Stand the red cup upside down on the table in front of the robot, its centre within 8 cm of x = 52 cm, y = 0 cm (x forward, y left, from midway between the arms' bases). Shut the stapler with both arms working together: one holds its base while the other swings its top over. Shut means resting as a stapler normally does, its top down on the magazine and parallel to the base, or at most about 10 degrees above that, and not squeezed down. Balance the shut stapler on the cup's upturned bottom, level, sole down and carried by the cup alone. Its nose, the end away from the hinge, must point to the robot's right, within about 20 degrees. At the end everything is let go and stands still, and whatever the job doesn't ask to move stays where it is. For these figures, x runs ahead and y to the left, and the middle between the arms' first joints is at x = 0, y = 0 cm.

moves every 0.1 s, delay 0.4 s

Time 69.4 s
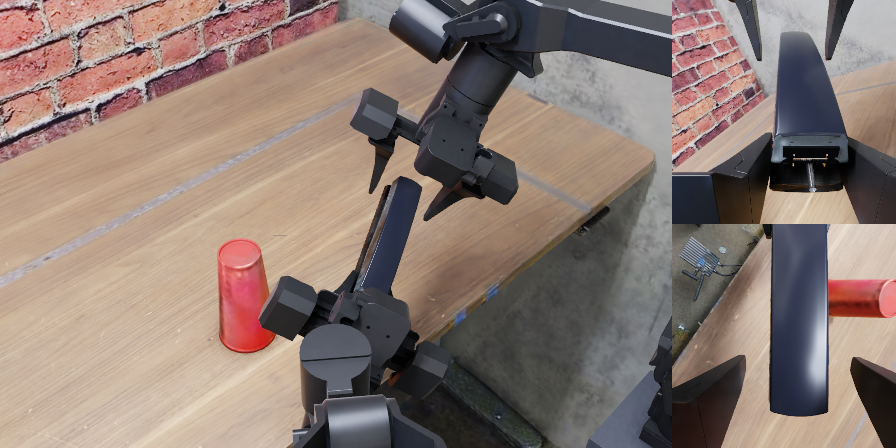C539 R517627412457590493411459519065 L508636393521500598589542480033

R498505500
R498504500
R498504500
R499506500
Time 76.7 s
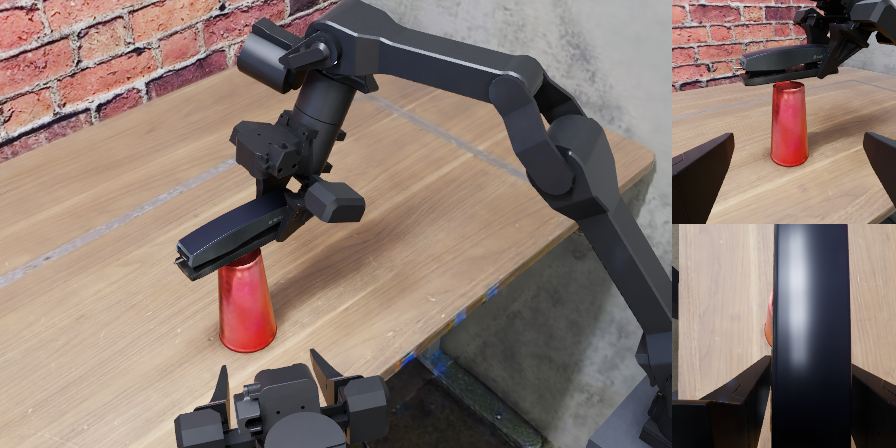C539 R480641417462589475439497579033 L483639368477509597597501523082

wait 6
R499502500
R500504500499501500490
R501506500498502499490
R501506499
R500505499499502499490
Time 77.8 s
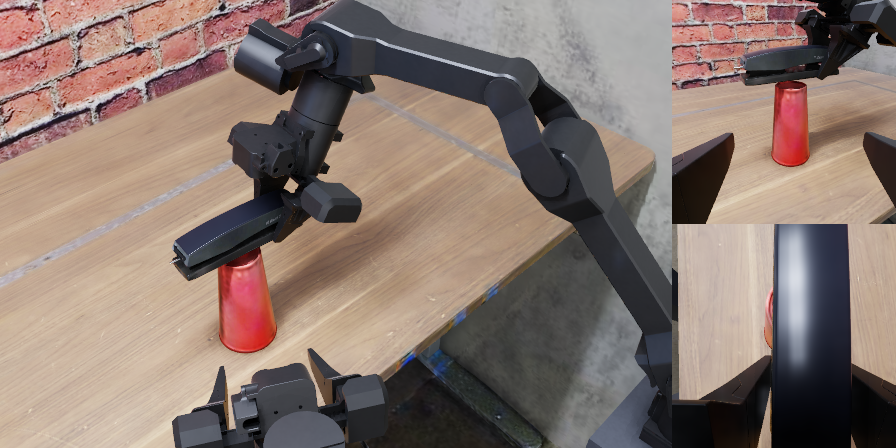C539 R480641417463589474439497580033 L482639368477509597597500524082

R500504500
R500503500
R500503500499501500490
R501503500
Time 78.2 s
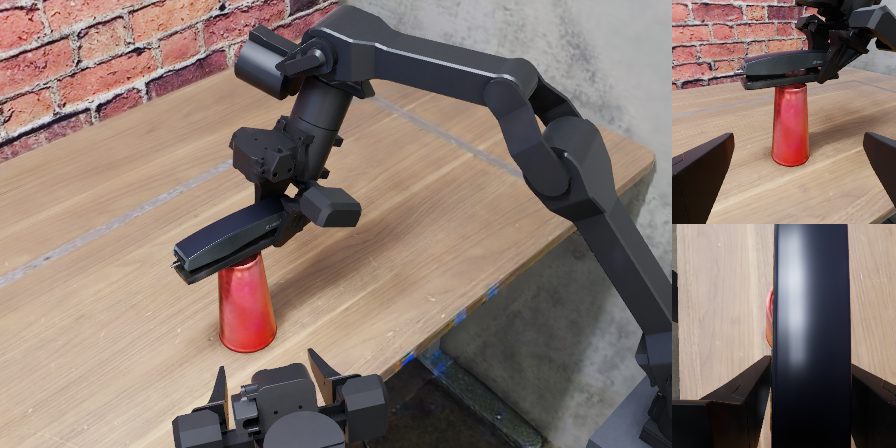C539 R480643416463589474441499580033 L482639368477509597597500524082

R500502499
hold
hold
hold
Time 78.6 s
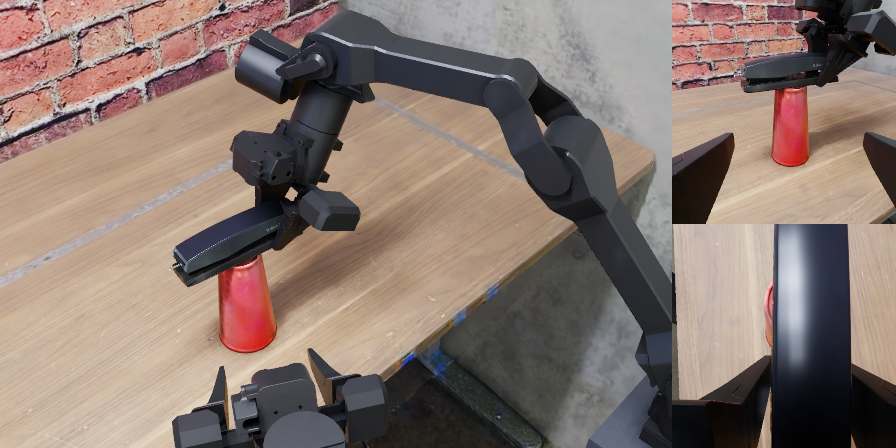C539 R480644416463589473442500581033 L482639368477509597597500524082

hold
R501501501500500500540
R501501501500500500540
R501501500500500499540
R500499500500500500520
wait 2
